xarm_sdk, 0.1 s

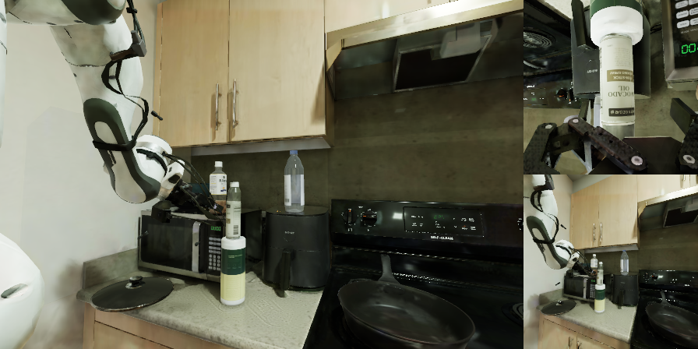R 615 177 318, 80 -41 -43, 46 89 0, 88. Camera -33 -312 394, 90 44 5, 44 -90 1
arm.set_servo_cartesian([615.5, 177.1, 317.7, -179.6, 64.5, 153.2])
arm.set_gripper_position(850)

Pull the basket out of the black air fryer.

arm.set_servo_cartesian([591.9, 136.0, 318.9, -169.2, 57.2, 161.7])
arm.set_gripper_position(803)
